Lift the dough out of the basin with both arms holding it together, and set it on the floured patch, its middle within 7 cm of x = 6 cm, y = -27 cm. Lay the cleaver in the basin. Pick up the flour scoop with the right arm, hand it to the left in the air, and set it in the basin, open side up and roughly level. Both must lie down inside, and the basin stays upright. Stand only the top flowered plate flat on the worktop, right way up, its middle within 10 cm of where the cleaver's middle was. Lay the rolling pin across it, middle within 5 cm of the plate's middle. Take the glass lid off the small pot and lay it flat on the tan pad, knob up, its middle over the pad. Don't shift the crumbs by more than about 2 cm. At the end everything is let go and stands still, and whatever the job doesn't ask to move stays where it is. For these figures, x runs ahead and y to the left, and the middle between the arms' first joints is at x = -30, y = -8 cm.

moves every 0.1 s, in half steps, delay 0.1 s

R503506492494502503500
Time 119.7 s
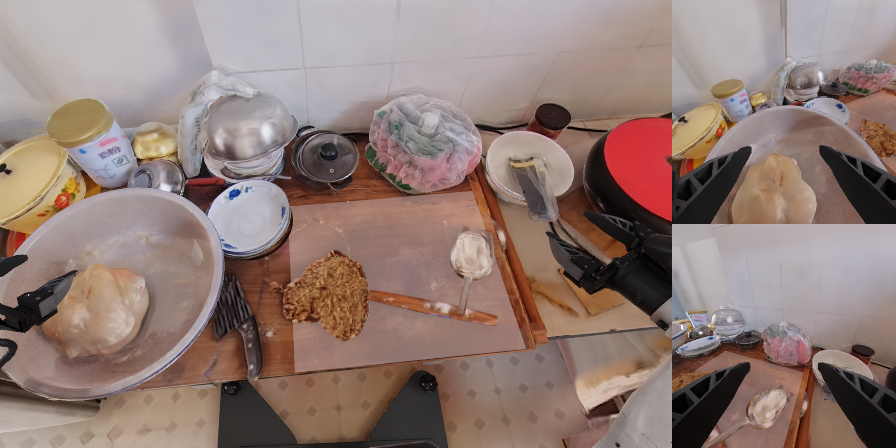C560 R591632323455525586589502546083e572657222 L391631305525556579595501469082e396626185

R504510484485506505500
R510530461467506511487e544474442
R512546441452502517487e566456422
R507576434440500518481
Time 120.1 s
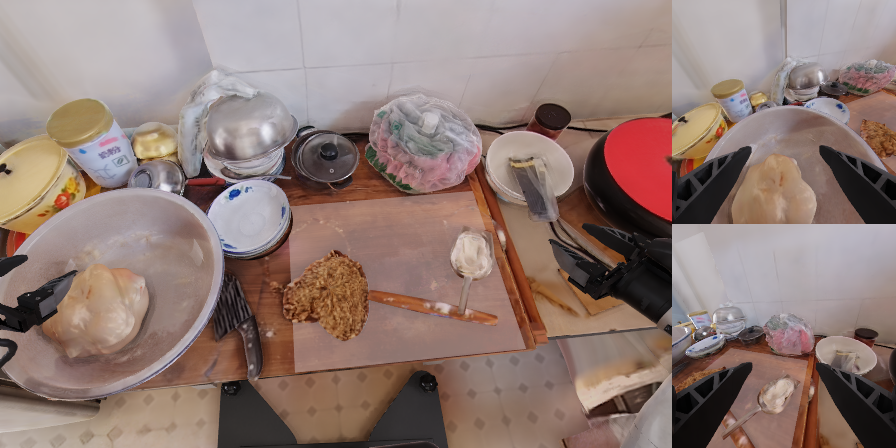C560 R591634319455532583589512543078e576655217 L391631305525556579595501469082e396626185

R492590439436498519488
R468592460436512511485
R445614466423528506490e640276396
R415628471413544507491e618310450
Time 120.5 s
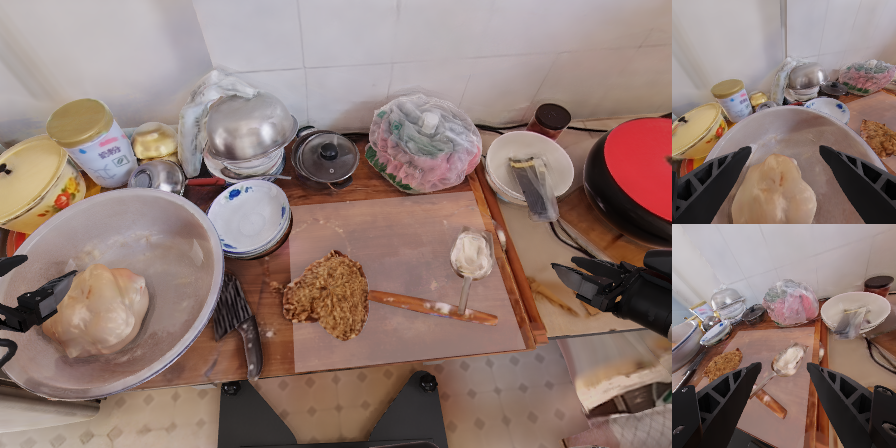C560 R591645311453552571588534534054e593639200 L391631305525556579595501469082e396626185

R390644473403560506500e614328504
R367656464397570505500e615338550
R348672450389580507500e616348599
R353676426391574507500e600372605
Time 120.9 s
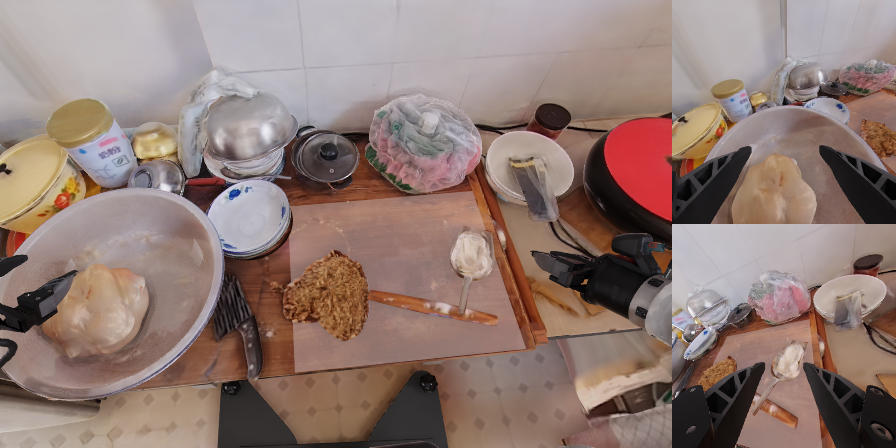C560 R585648318463559571591539515048e604623196 L391631305525556579595501469082e396626185

R366680398391566507500e582396605
R392666380399552506500e559422587
R422636379415534501500e540446564
R454588405444516498500e522470538
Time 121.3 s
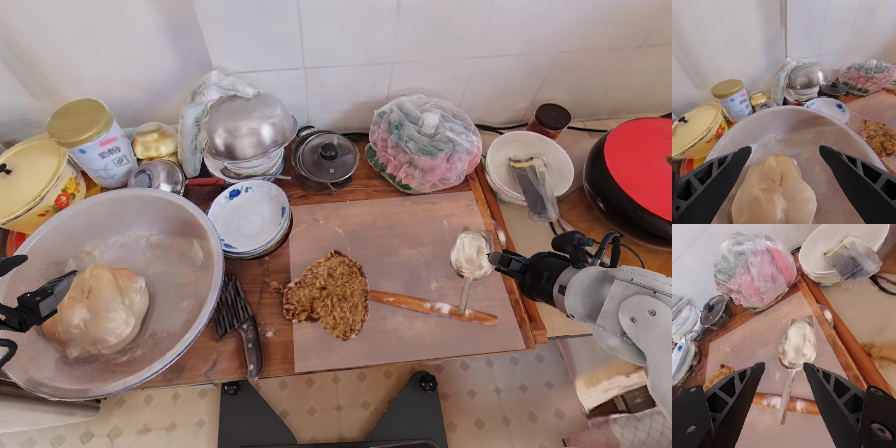C560 R572660319474574562588544484048e613611205 L391631305525556579595501469082e396626185

R481526466484500498500
hold
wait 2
R506502517499500490500
R513504533498502482500
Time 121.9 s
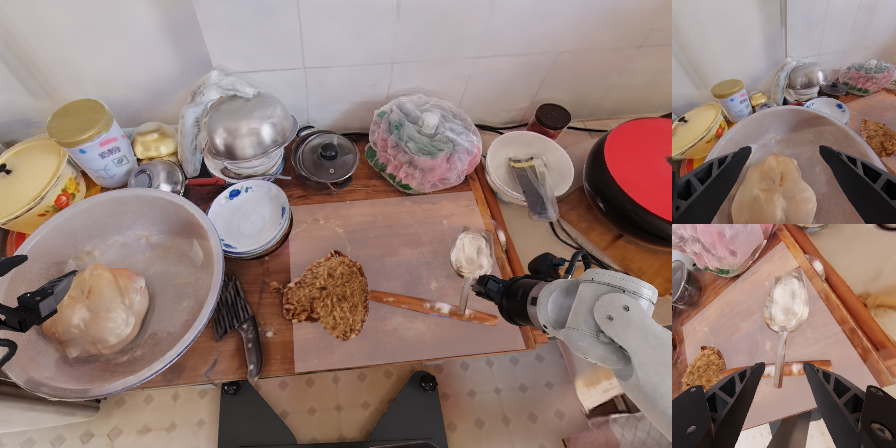C560 R566671307479587544587538468048e616608210 L391631305525556579595501469082e396626185

R501508548497502472500
R488514553498502464500
R474520515496498461500
R468526477494498461500
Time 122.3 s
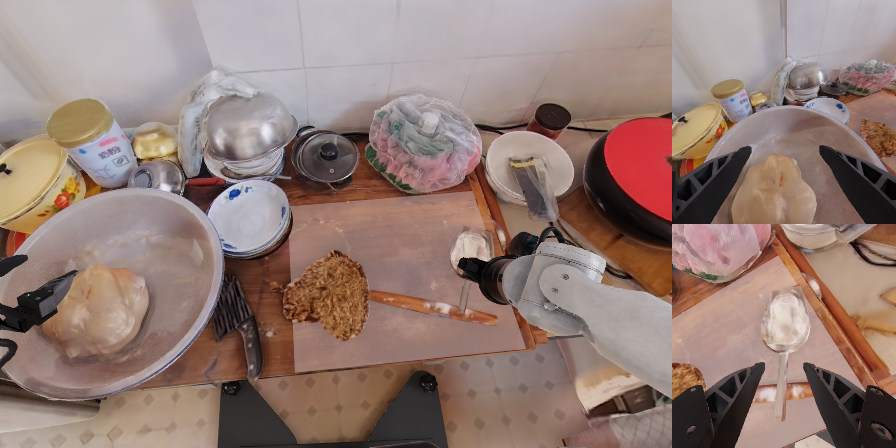C560 R566673316500590543592517465048e619595235 L391631305525556579595501469082e396626185

R475536471495498473500
R489542487495496485500
R506546505497500494500
R508546515
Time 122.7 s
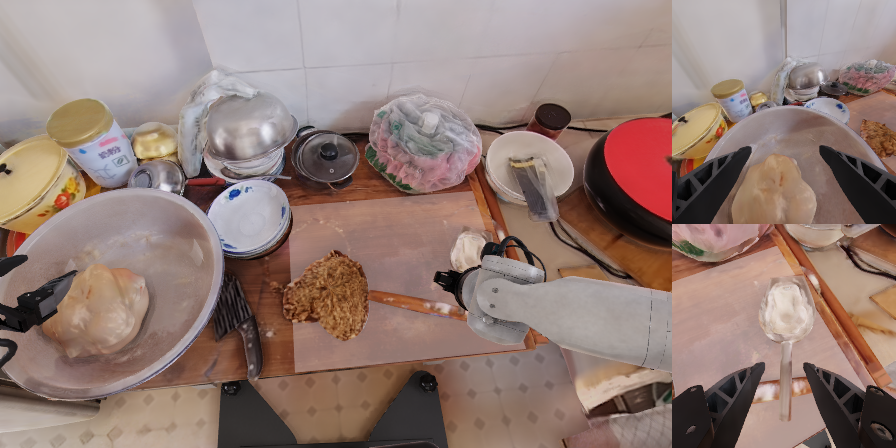C560 R562679314514590541594501465048e614584255 L391631305525556579595501469082e396626185

R510542515
R511538513
R507522509500500500460
R504508502500500500460
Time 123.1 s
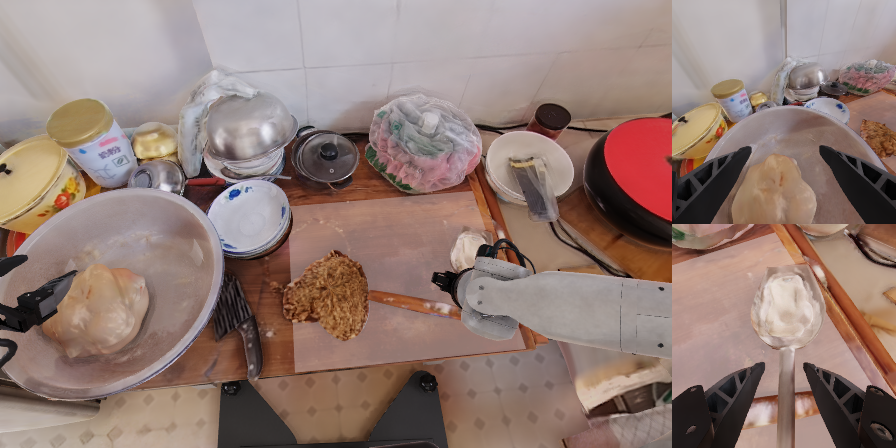C560 R564687317515590541594500465042e611583261 L391631305525556579595501469082e396626185

R500500500500500500465
R500500500500500500485e495492506
R500500500500500500486e495492506
R502500500500500500486
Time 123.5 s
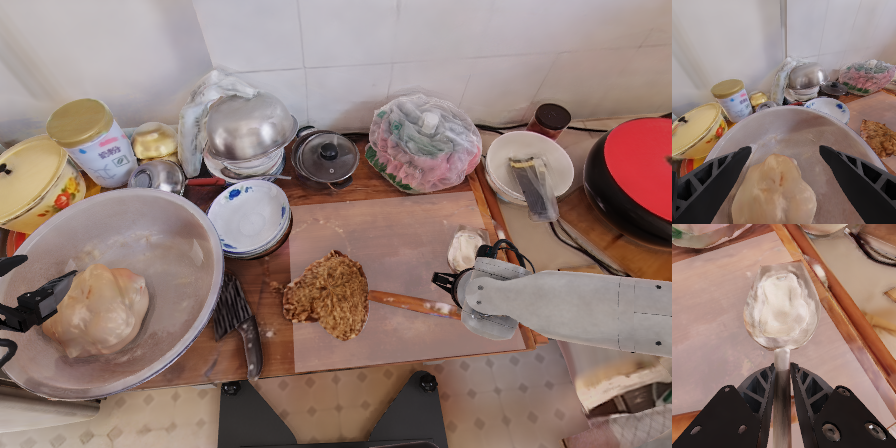C560 R564688317515590541594500465015e611583262 L391631305525556579595501469082e396626185

R500500500500500500486
hold
R508484505
R513470509
R524452523502484500490
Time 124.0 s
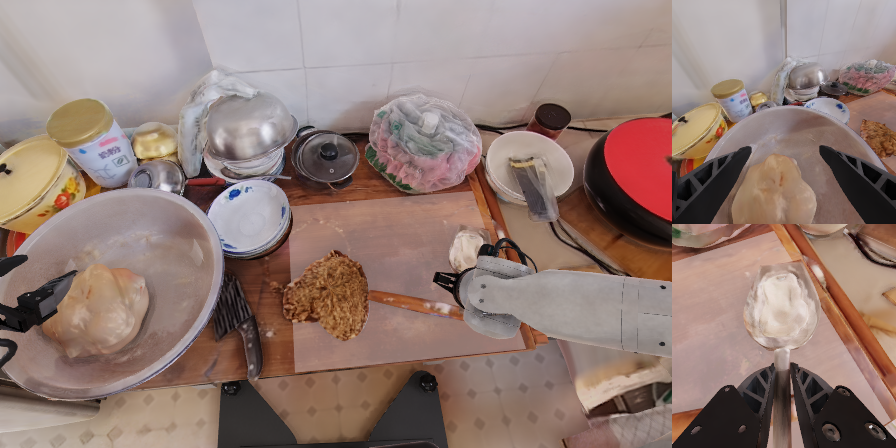C560 R565687316515590540594500466015e611583261 L391631305525556579595501469082e396626185

R531444531502466500490
R542450543504450502490
R547458551504438502490
R558478560502438500490
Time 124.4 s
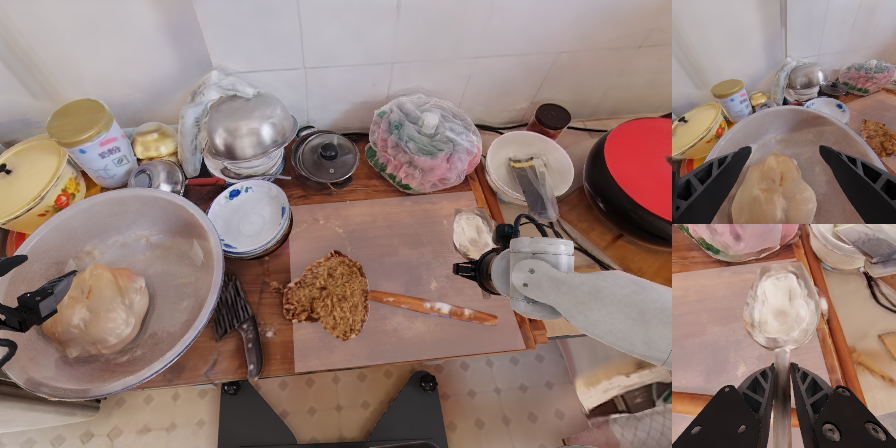C560 R571677322501590543600500497015e618588244 L391631305525556579595501469082e396626185

R563488573502438500490
R560508563502438500490
R553522554500434500490
R541546534498442498490e480450572
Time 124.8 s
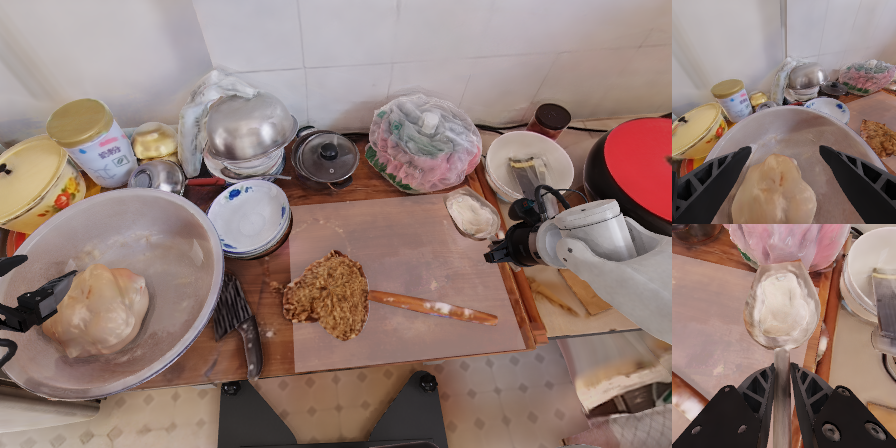C560 R580676335481589541592501540015e619590242 L391631305525556579595501469082e396626185

R536560522496454496490e474458578
R522554504496480496490
R508540497
R500520500500500500534
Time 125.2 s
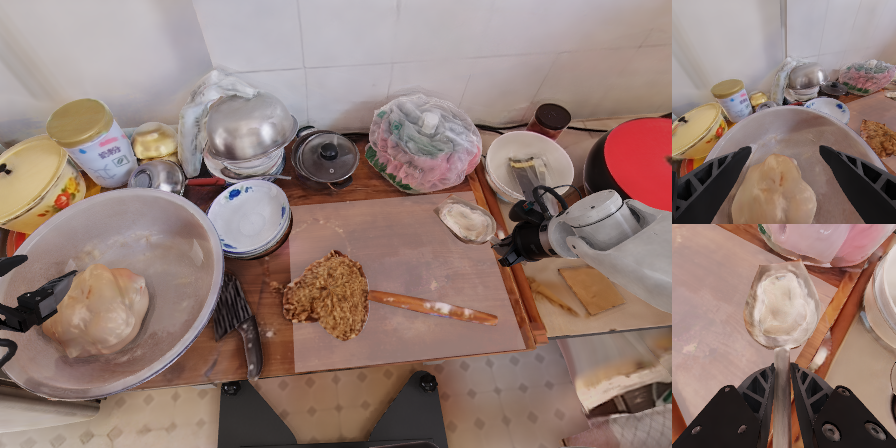C560 R585686338473590534579500562015e615583253 L391631305525556579595501469082e396626185

R500506502500500500534
R500498504500498500527
R498498502500498500508
hold
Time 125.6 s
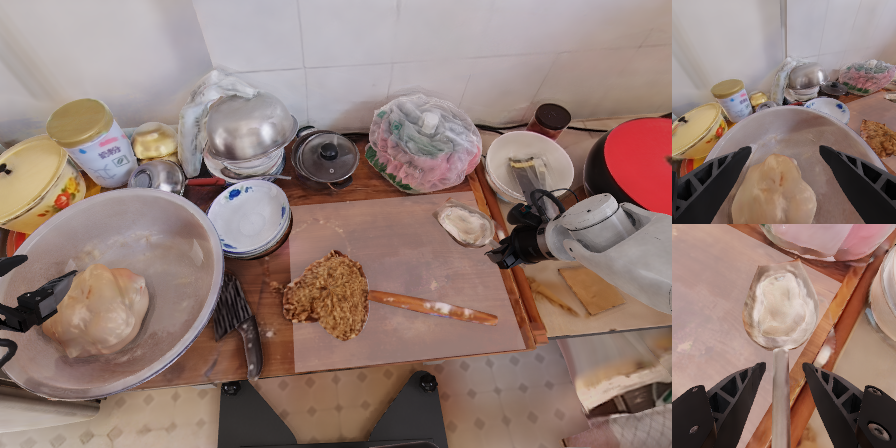C560 R585688338473590534579500562046e615583254 L391631305525556579595501469082e396626185

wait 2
R503482494
R509466489
R510448481502500502500
R507436473502496502500
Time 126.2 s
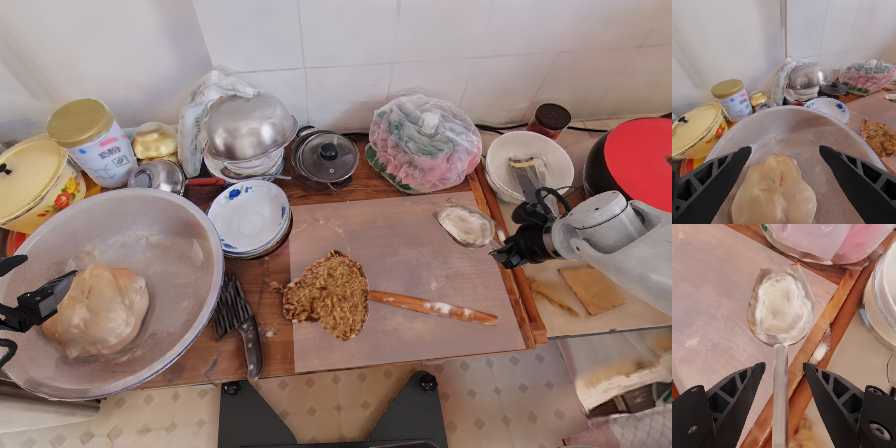C560 R587683336474591533578500563047e616585249 L391631305525556579595501469082e396626185

R473446455504484504500
R439460445505472507500
R407484428505454511500
R394496419507440511500
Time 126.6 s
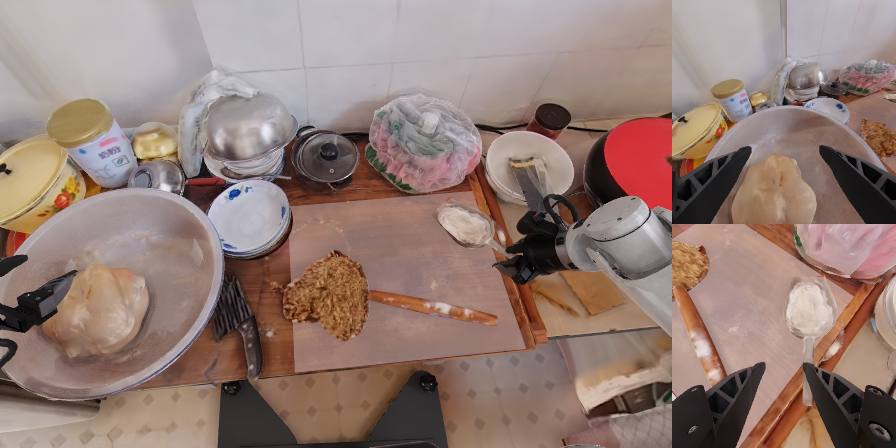C560 R580675325466589530566500575047e619597234 L391631305525556579595501469082e396626185

R393514410505438511500
R398520415503442510500
R428518436501458508500
R456514455500472504500
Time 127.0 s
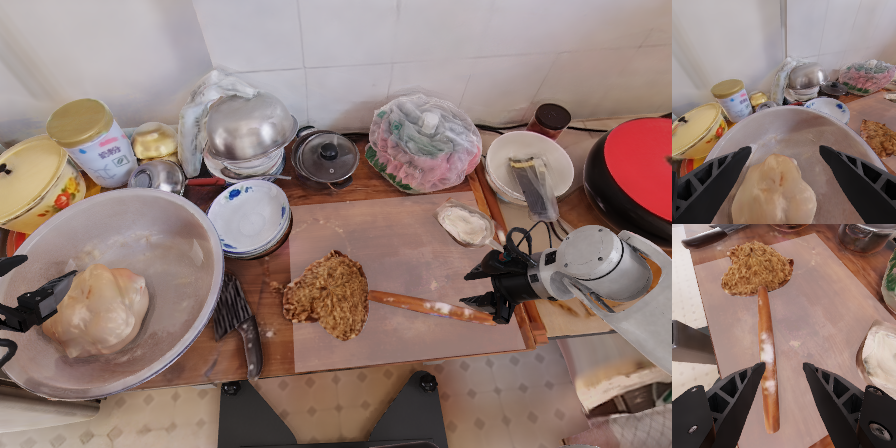C560 R560677310450585516531500595047e619600229 L391631305525556579595501469082e396626185

R482508480500488500500
R493504491
hold
hold
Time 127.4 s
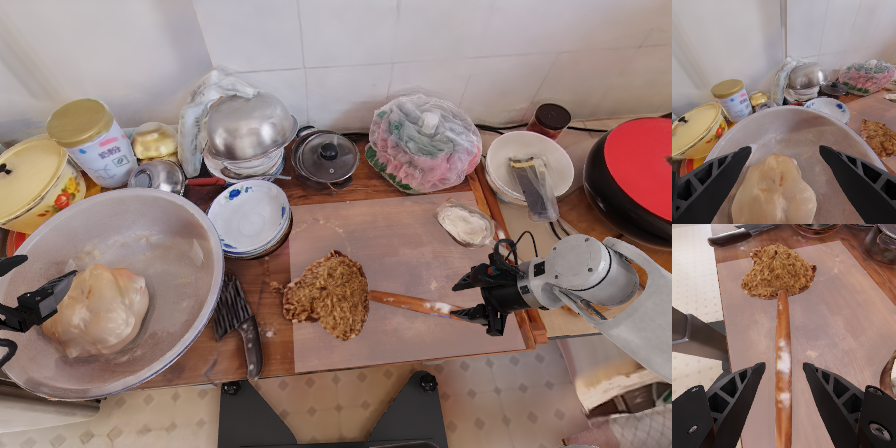C560 R556678306448585512522500598047e619599231 L391631305525556579595501469082e396626185

hold
R496512500
R490522501
R479542504
R471558507
R476560501
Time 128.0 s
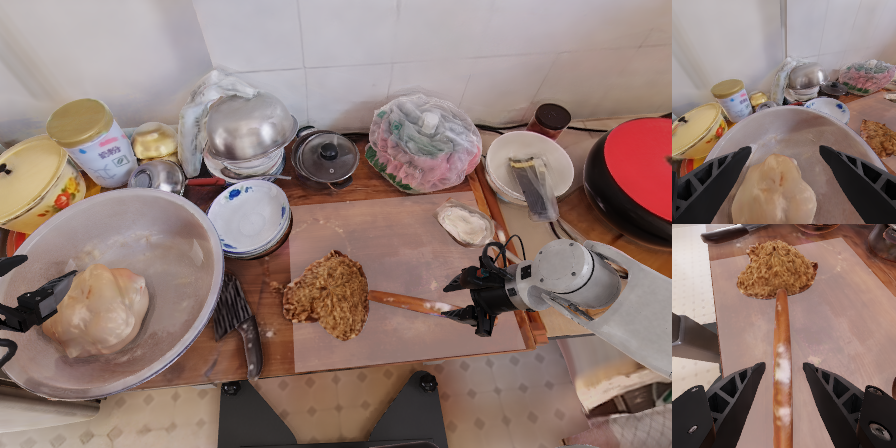C560 R552683307448584513523499597047e619593238 L391631305525556579595501469082e396626185

R482556496
R486542497
R488530499
R492514499500498500460
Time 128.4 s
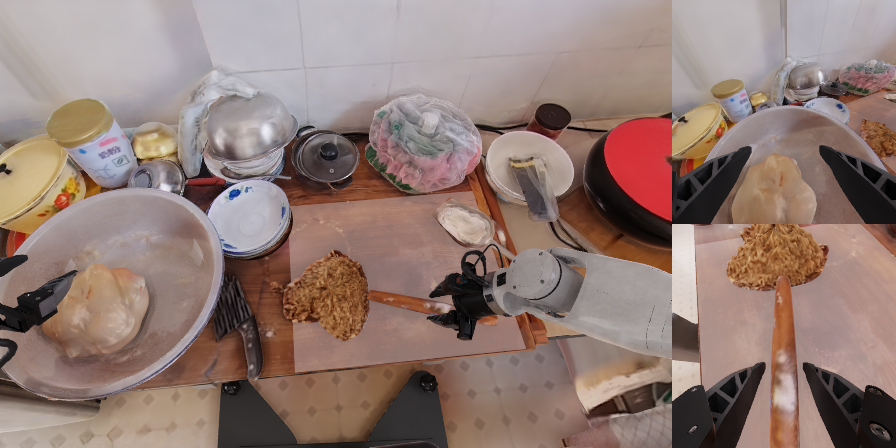C560 R548693308449585512522500597047e615584254 L391631305525556579595501469082e396626185

R498504500500498502460
R502502502500500500466
R502502502500502500478
R502500502500502500477
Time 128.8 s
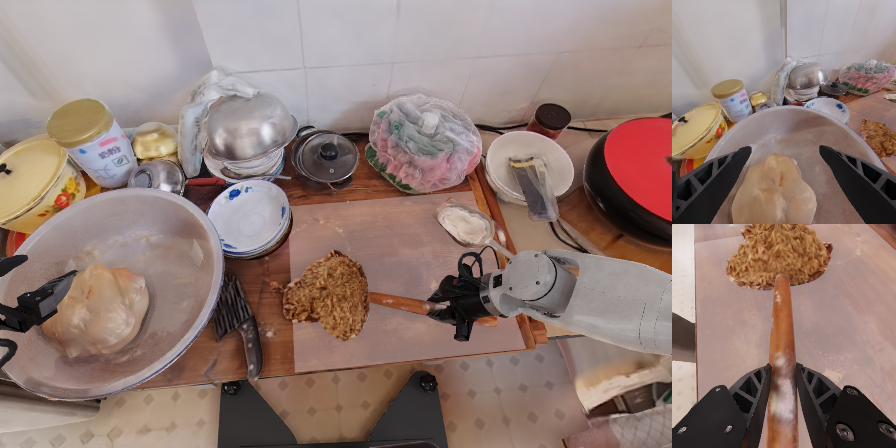C560 R547694308448585511521500598024e614584256 L391631305525556579595501469082e396626185

R502500500500500500477
hold
R510486499
R519472496
R523470472502488502490
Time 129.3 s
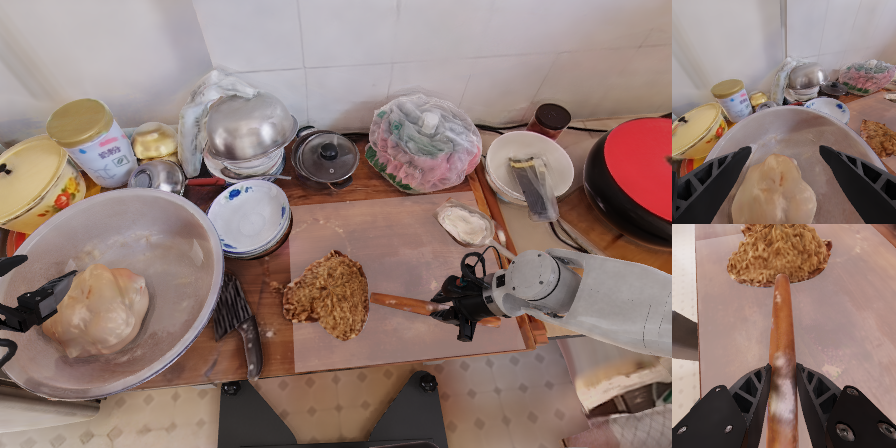C560 R549693307449585511521500598024e615585253 L391631305525556579595501469082e396626185

R527478449502474502490
R525492438500470502490
R520498444502470502490
R507512469504482502490
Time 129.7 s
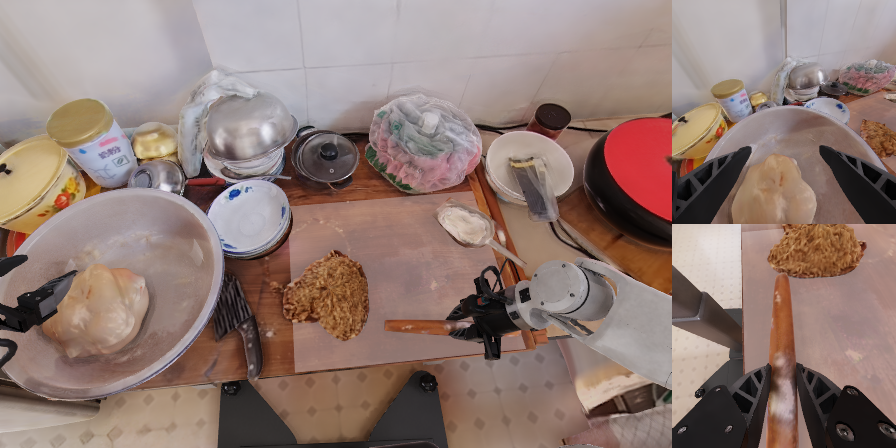C560 R555691297448586502506501600024e619594237 L391631305525556579595501469082e396626185

R499522492
R500516496500498502523
R500504500500498500523
R500500504500500500519
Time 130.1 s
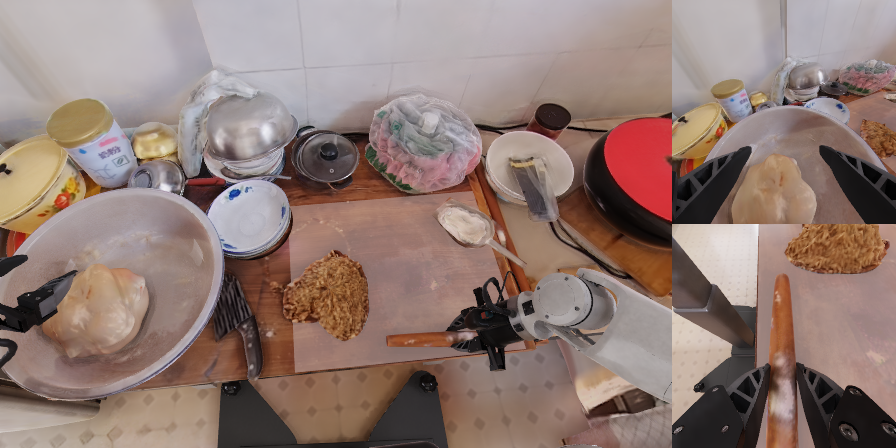C560 R556694292447585499498500600034e619598233 L391631305525556579595501469082e396626185

hold
hold
hold
hold
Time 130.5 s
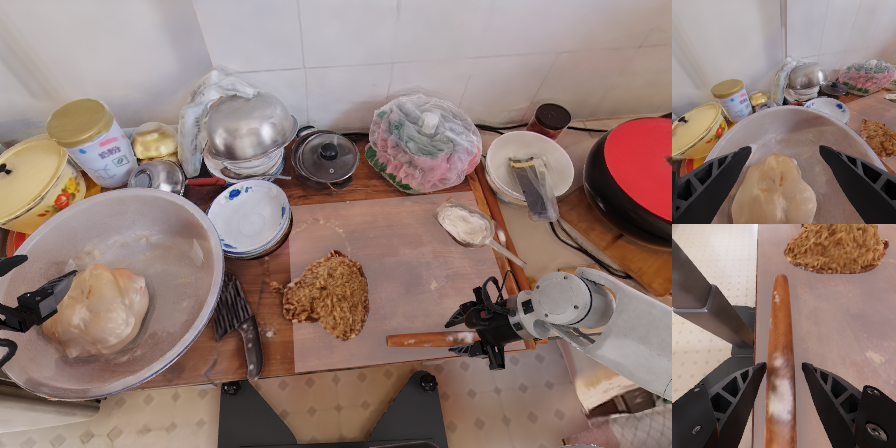C560 R556694292447585499498500600045e619598233 L391631305525556579595501469082e396626186

R508484501 L496502502498506504500
R518472500 L494506503495512508500
R520452504 L485510507493522513500
R522442504 L481514510490530515500
R489442511505498494505 L475516511488534519500e453426531
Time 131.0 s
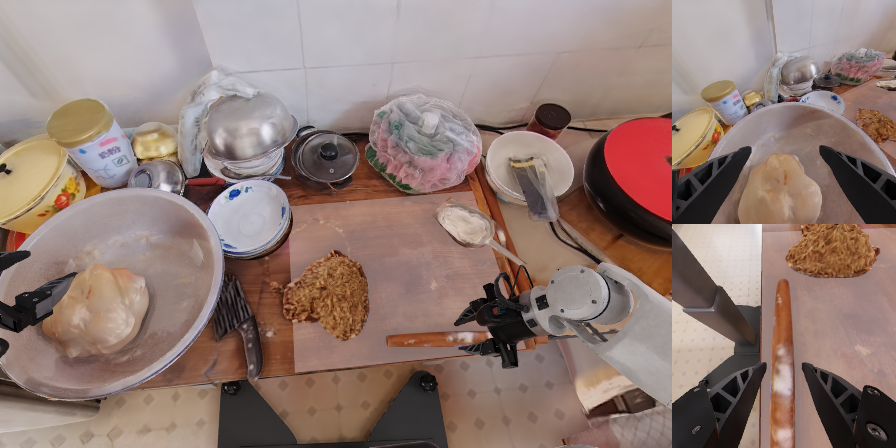C560 R560688292447585498497501600045e619603227 L391632306531561573590507457082e391619188

R455446511505496488505 L473520511488536521500e456428540
R409448509508490483506 L473520511488536523495
R384450512508488481500 L471520511486536523495
R369462498506488481505 L473522511486538523495
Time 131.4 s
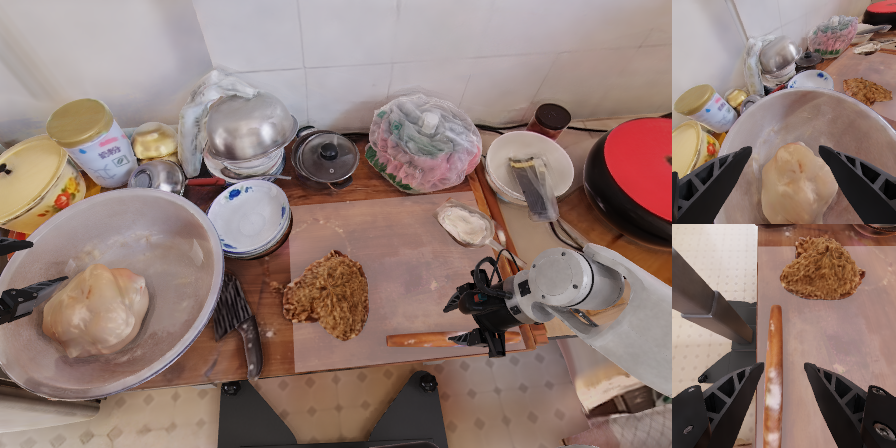C560 R548677295456590501496497600051e618597234 L386635309538572558573515433079e383606197

R376474495506492481500 L473522511486538521500
R371482487503494486505 L473522511486538521500
R367486488501498492500 L472520513486536523500
R365486486500504498500 L473522511486536523500
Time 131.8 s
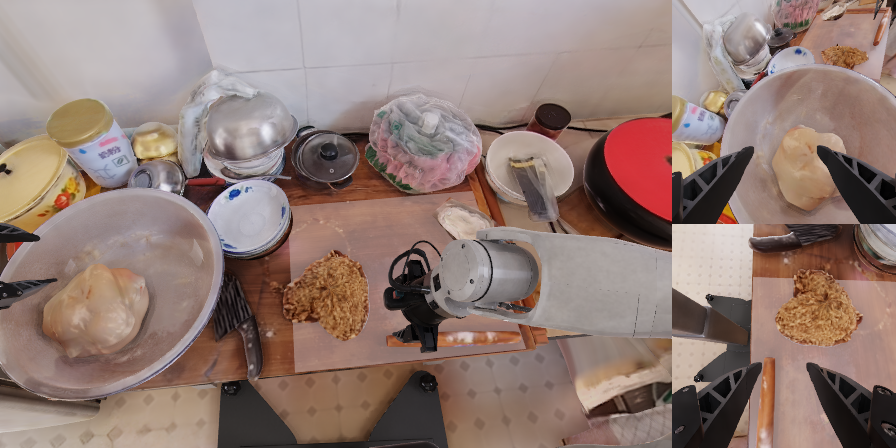C560 R522671296466594504494494600057e607574265 L382639311540583539547518414076e378594210

R363484486500508502500 L473522511488538523500
R365480486495514510505 L473522511486538523495
R365476488495516514505 L473520511486538523495
R366468492494522517505e404486554 L473520511486538523500
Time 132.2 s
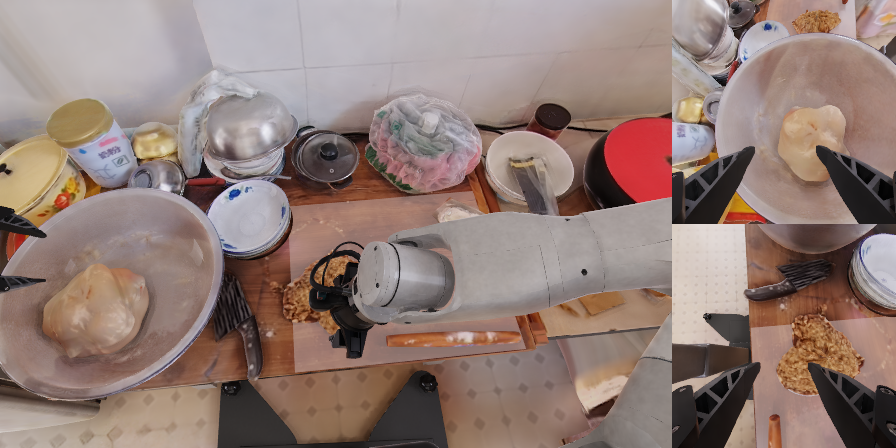C560 R494667294463593506503495600060e588574285 L377643314534592520517515403073e378585225

R366460490492524521500e405474542 L473522509486536523500
R375452501494524519500 L473520511486538523500
R371450499492524521500 L473520509486538523500
R368456494492524521500 L473520511488538523495
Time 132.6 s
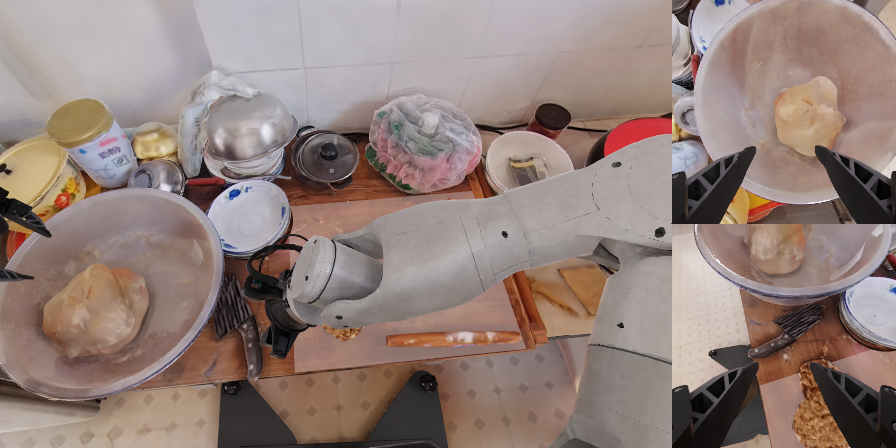C560 R471660293453588508519502598064e572572293 L373646317523597505490508401072e381580237

R368464492492522519500e392472513 L473520509488538523495e528470555
R364474490492518515500e377464503 L475518509486538523500e530468555
R369482500497516512500 L473512511488536523500
R369492498495516510500 L474514513490534521500
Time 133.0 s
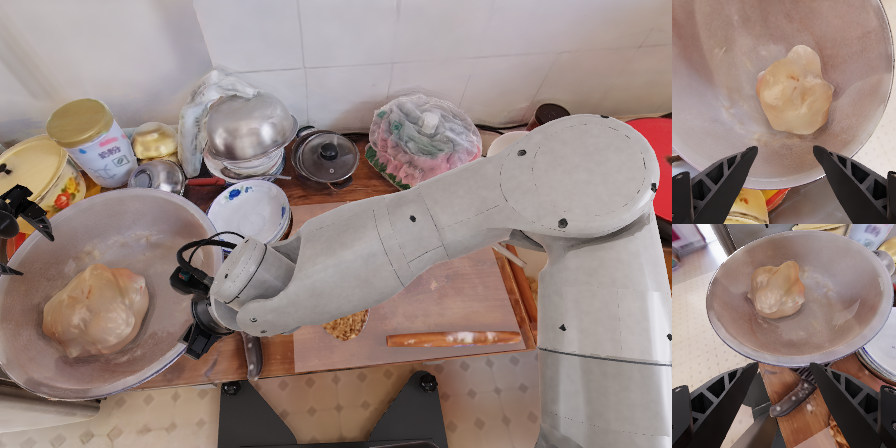C560 R440652292442581512535512593064e548569296 L367650319504599490459493409067e387575249

R370502491495514508500e377500479 L479518508488532519500
R376506489495512506500e379492467 L485512507491524513500e525482531
R388508498500510504500 L489510505493516509500e522480524
R417506503500508504500 L488500501497508506500
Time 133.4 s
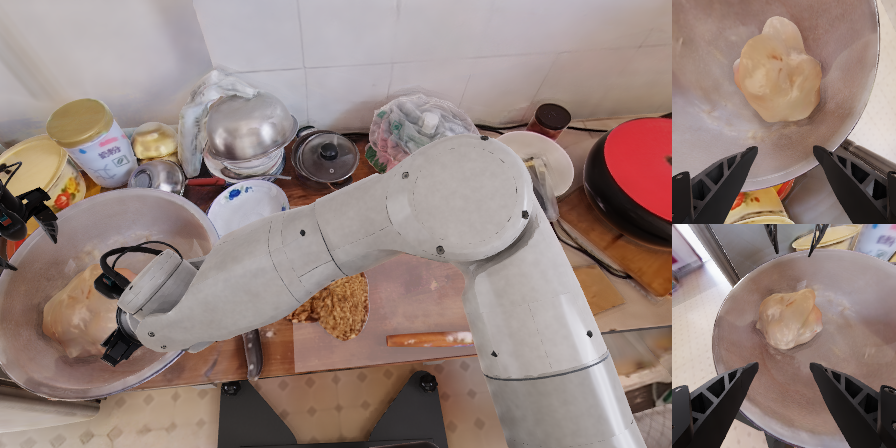C560 R415652290439578515543517589064e525570292 L364653321490598484442481421067e391573256

R446506496498504504500 L496500500
R476502498e473492485
R492502495e487486489 Le506492505
Le506492505
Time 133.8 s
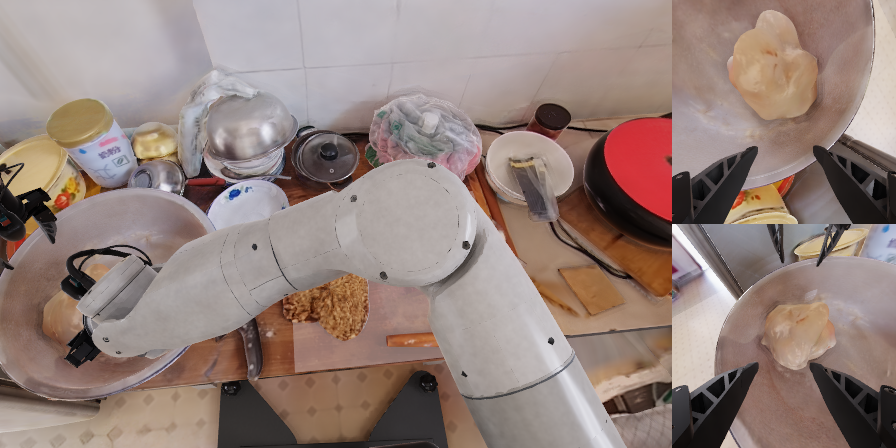C560 R405653290438577515545519587064e516572289 L363653321488598484441480422067e392572257

hold
hold
hold
hold
R498514500 L500512500
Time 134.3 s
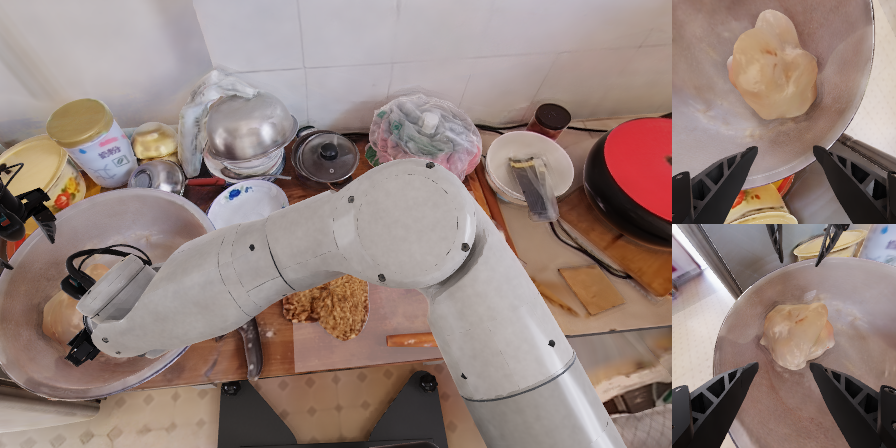C560 R405653290438577516545518587064e516572288 L363653321488598484441480422067e392571257

R498526502498496500500 L500524500
R496560504496490500500 L499556494
R495586510496488498500 L499580490
R497598506496490498500 L501588486
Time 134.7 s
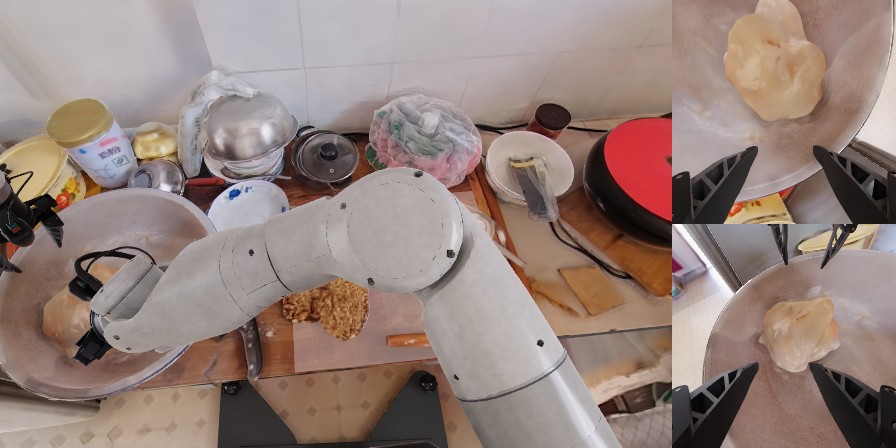C560 R404661291437577512540519589064e514576288 L363660322488598485441481422067e392574258

R495590508496492500500 L503580488
R495578506e473536487 L503568492
R497568506e471530485 L503560494
R498550504 L502546498
